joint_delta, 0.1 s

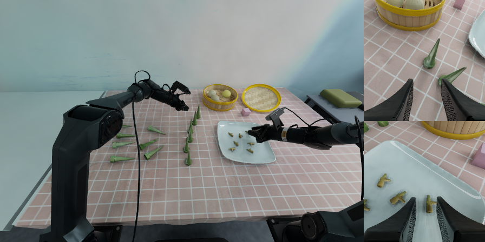R joints -25 103 -40 -83 -41 37, 378 -312 46, 66 40 -63, 54 -84 4, 25. L joints -16 131 -109 -53 49 73, 510 17 101, 27 -69 -67, -88 -46 12, 35. Camera 10 49 515, 69 -3 -72, -4 -100 0

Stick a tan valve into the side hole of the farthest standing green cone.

R500500500500500500499 L489549428484525512499
